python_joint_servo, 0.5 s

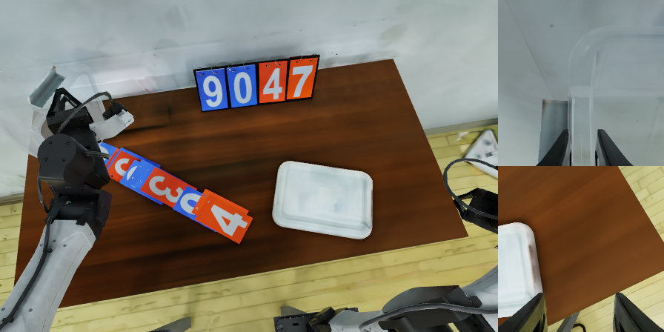R joints -65 103 101 -73 -25 -34, 226 -551 218, 48 -5 -87, -41 -89 -18, 44. L joints -7 88 63 28 -28 102, 488 247 347, 94 35 4, -3 18 -98, 18. Camera 108 -72 853, 37 -4 -93, -10 -99 0
right.servo_j([-1.139, 1.793, 1.770, -1.274, -0.435, -0.600])
right.gripper.move(0.044)
left.servo_j([-0.130, 1.541, 1.095, 0.491, -0.481, 1.773])
left.gripper.move(0.018)

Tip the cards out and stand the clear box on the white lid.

left.servo_j([-0.580, 1.638, 1.593, -0.502, -0.891, 0.782])
left.gripper.move(0.000)
